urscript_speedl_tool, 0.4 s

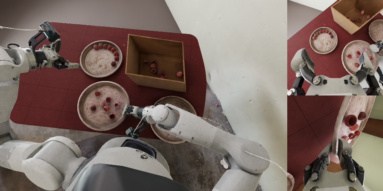R -92 802 184, -75 62 23, -59 -78 20, 12. L -297 569 370, 60 61 52, 66 -1 -75, 126. Camera 899, 0 95 32, 100 0 0

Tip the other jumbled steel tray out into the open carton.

speedl(in_tool([0.022, 0.097, -0.134, 0.04, -0.11, 0.09]), a=5) # right
rq_move(255) # right
speedl(in_tool([0.000, 0.000, 0.000, 0.00, 0.00, 0.00]), a=5) # left
rq_move(0) # left
